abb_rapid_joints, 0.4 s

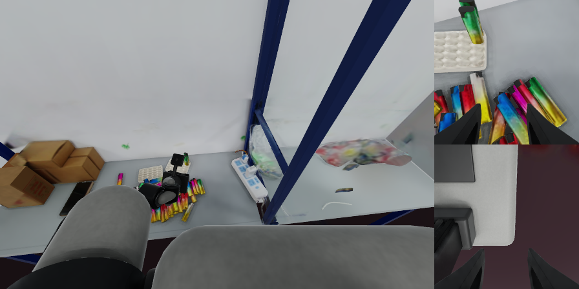R joints 54 19 1 -102 1 45 0, 67 -198 -167, -1 0 -100, 1 -100 0, 38. L joints 25 44 -4 -128 31 38 6, 460 211 106, 71 -17 -69, -24 -97 0, 39. Torso joints 720. Base. Camera 64 62 717, 70 1 -72, 0 -100 0
T_ROB_R: MoveAbsJ [54.3,19.3,1.4,-102.1,1.1,45.2,-0.4], vmax, fine, tool0;
T_ROB_R: g_MoveTo 38.4;
T_ROB_L: MoveAbsJ [24.8,43.7,-4.0,-127.5,31.0,37.7,6.2], vmax, fine, tool0;
T_ROB_L: g_MoveTo 38.9;
Set_torso [720.0];
Set_base [0.0,0.0,0.0];

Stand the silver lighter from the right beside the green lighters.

T_ROB_R: g_MoveTo 37.9;
T_ROB_L: MoveAbsJ [25.7,42.8,-3.1,-134.4,32.8,63.0,8.8], vmax, fine, tool0;
T_ROB_L: g_MoveTo 44.7;
